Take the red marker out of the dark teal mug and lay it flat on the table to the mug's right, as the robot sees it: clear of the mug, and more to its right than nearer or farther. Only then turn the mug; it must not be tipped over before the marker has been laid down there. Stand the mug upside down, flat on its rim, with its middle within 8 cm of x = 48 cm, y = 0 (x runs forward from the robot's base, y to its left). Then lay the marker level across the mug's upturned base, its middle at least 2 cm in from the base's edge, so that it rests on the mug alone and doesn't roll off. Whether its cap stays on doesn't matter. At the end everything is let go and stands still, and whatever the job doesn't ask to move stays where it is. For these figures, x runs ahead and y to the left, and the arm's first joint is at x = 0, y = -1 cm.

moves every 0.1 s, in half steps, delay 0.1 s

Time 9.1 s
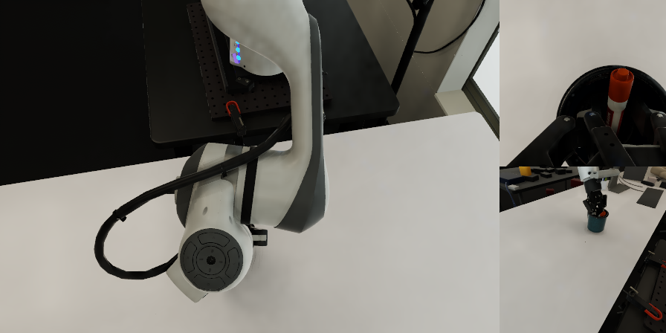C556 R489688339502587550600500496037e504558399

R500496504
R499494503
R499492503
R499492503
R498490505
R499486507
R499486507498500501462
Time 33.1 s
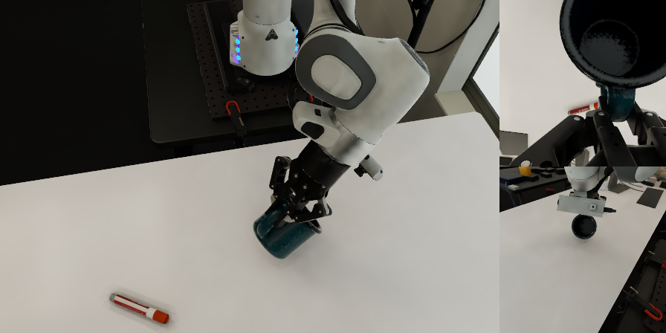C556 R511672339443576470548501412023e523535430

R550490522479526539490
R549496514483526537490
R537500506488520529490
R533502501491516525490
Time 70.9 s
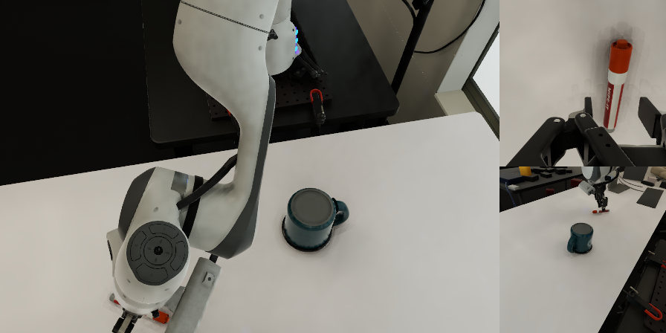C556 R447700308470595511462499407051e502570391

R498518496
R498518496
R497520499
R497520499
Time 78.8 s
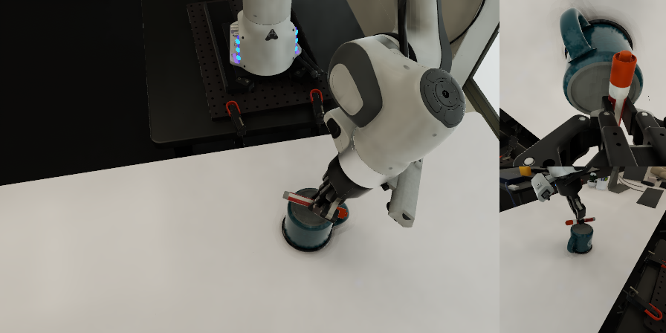C556 R528675346470595512465500406016e523536427

R505490511
R503494507
R500498504
hold
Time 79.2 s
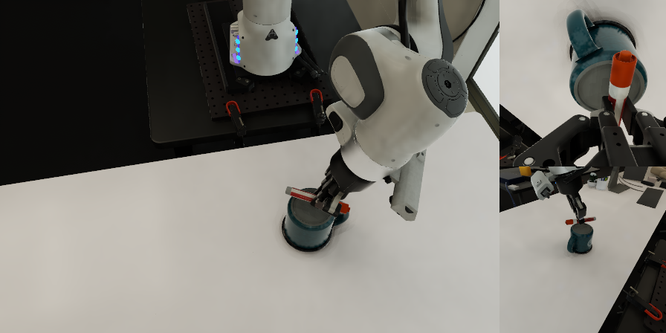C556 R529674347470595511464500407016e523535428

hold
hold
hold
hold
hold
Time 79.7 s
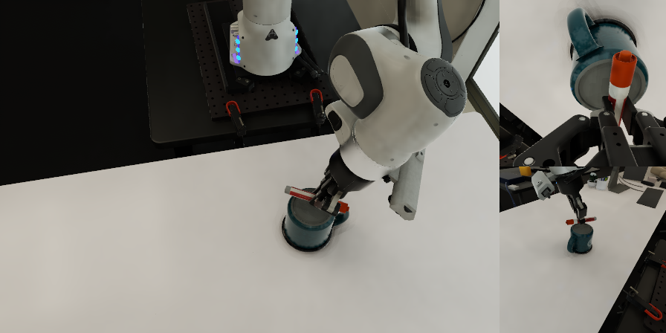C556 R529674347470595511464500407016e523535428

hold
hold
R504510498
R504518498
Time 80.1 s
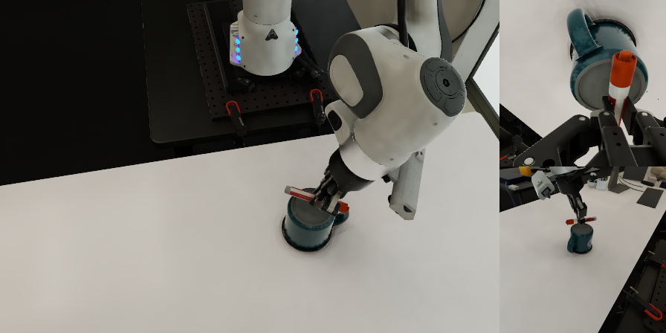C556 R529674347470595511464500407016e523535429

R502518499
R501522497
R501524497
R500528496
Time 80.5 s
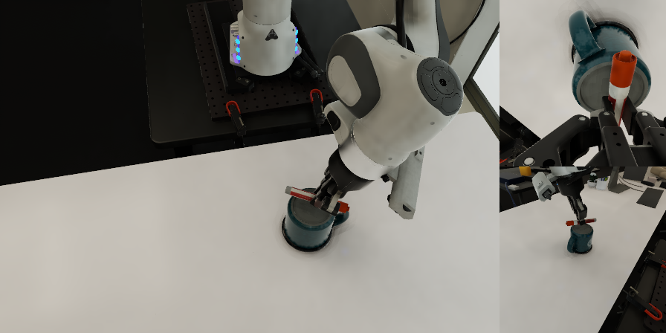C556 R529675348471595511464500407016e523535428

R500528494
R500530494
R501530493
R501526491
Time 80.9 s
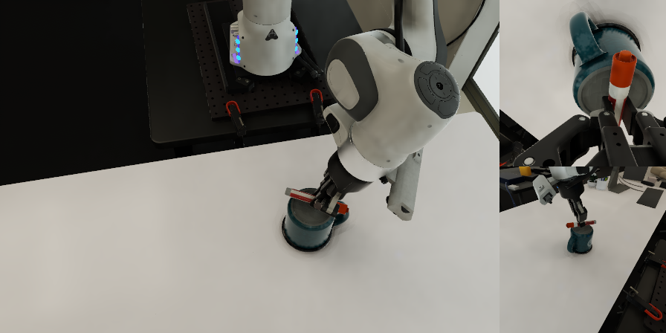C556 R529677348471595511464500407016e523536427

R501520491
R499516492
R501514491
R501514491
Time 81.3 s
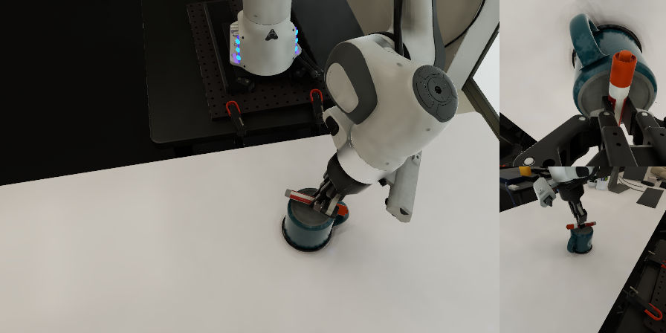C556 R529679348471595511464500407016e524536427

R501514491
R501514491
R499514492
R499512492
R501508491
R501504491
R500502489
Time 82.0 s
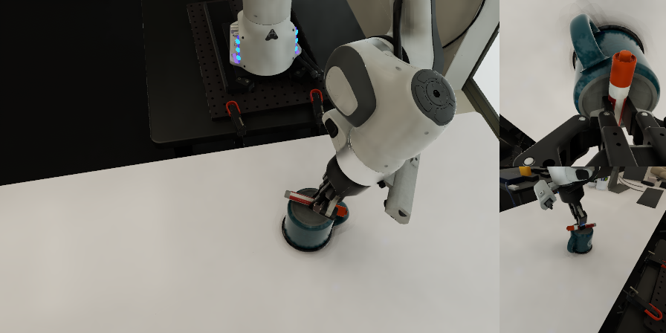C556 R529680348471595511464500407016e524537426

R501502491
R500502494
R500502494
R500500494
R500500494
R500500494
R500502496
R500502496
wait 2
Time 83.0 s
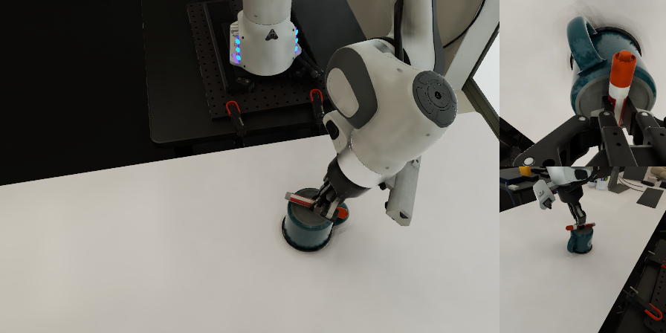C556 R530680347471595511464500407016e524537425

hold
hold
hold
hold
hold
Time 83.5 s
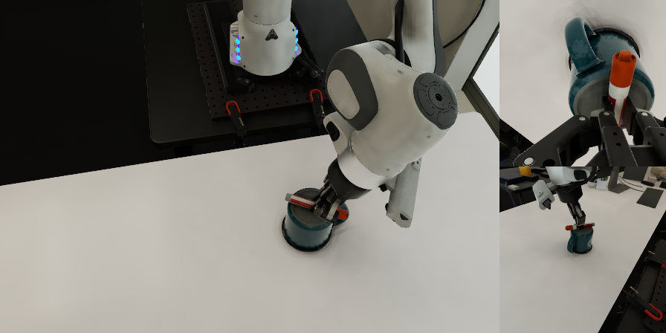C556 R530680347471595511464499407016e525538425

hold
R499498503502500499517
R499498503502500499517
R499498503502500499518
R496498502502500499510
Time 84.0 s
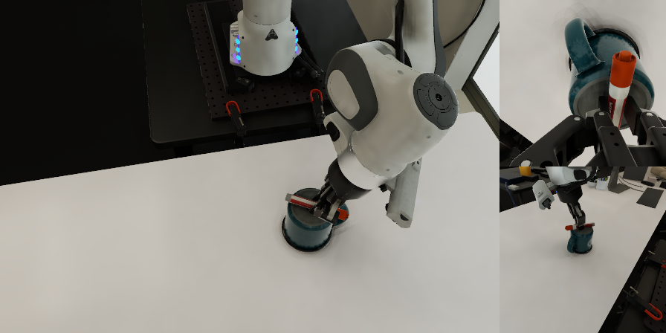C556 R530680347471595511464499407027e525538425

R496498502
hold
hold
hold
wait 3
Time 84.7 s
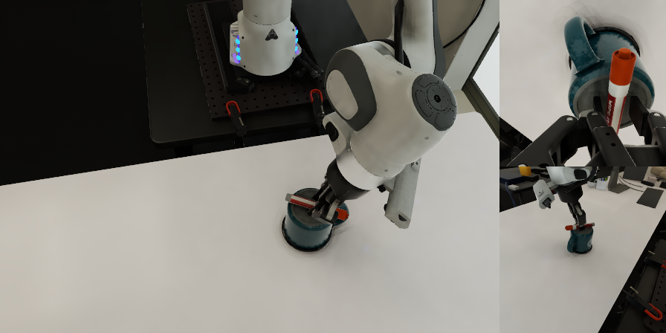C556 R529680347471595511463500407033e525538425

hold
R503480501500498500505
R503460501500498500505
R501422502500500500529
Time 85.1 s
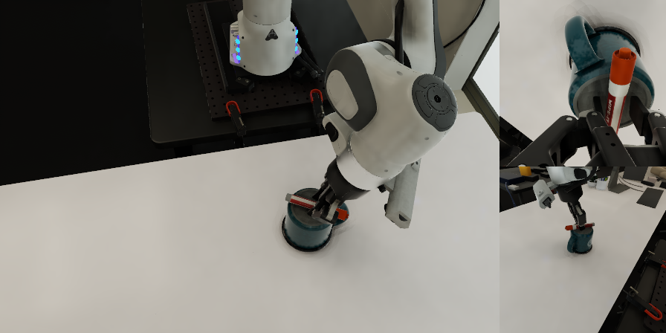C556 R529679347471595512464501407039e524537426

R501386502498500501525
R502372504497500499540
R501372508497498499538
R500412511497498499529
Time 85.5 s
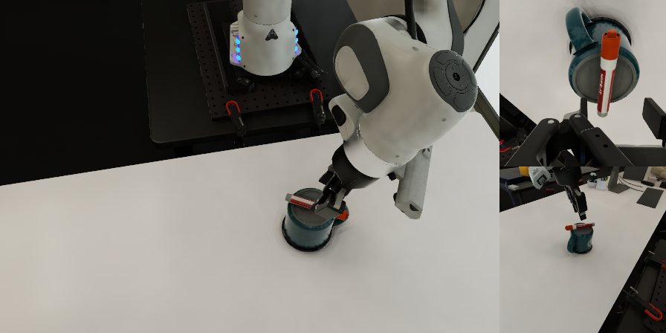C556 R529664346471595513463501407067e521534431

R500450511497498499520
R500482511498498501512
R498498512
R498502512
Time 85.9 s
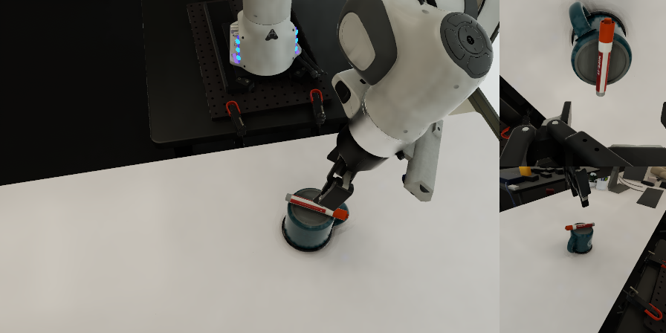C556 R530657346472595512464501407088e518531436

R499502509
R499502509
R499502509
R499502509
R498502510
R497500508
R495498504
R494498502
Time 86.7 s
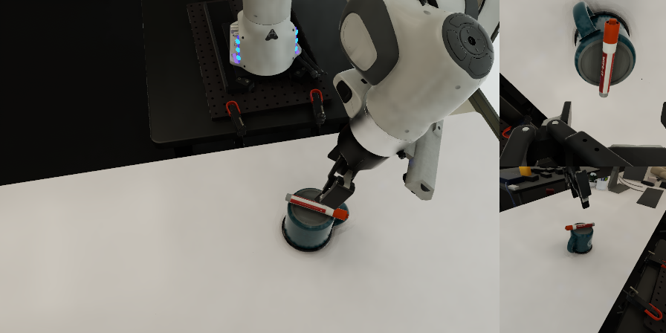C556 R530658347472595512464502407088e518531436

R494496502
R494496502
R494496502
R494496502
R494496502
R494496500
R496496500
R497498499
hold
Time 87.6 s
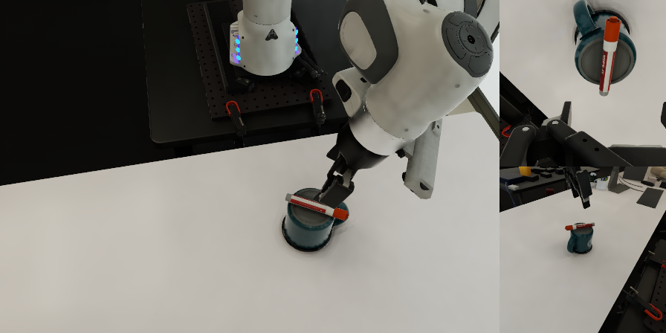C556 R530658347471595512465501406088e518531437

hold
hold
hold
hold
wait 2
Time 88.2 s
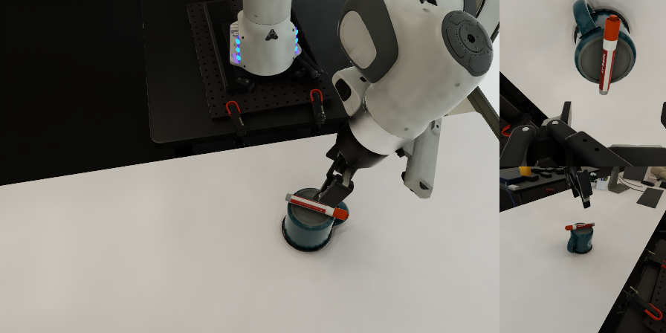C556 R529658347471595512465501406088e518531437

hold
hold
hold
hold
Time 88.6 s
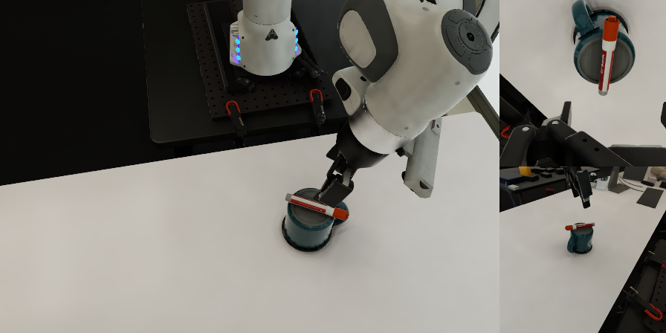C556 R530658347471595511464500407088e518531437

hold
hold
hold
hold
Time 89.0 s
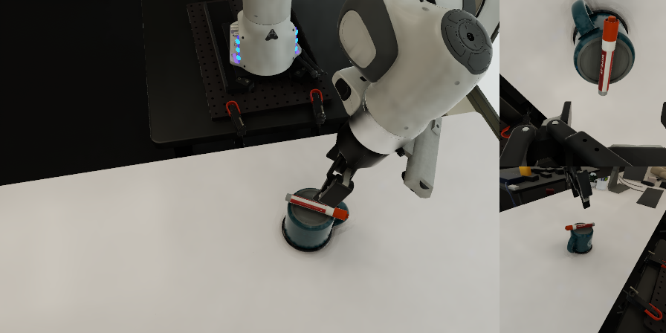C556 R530658347471595511464500407088e518531437

done
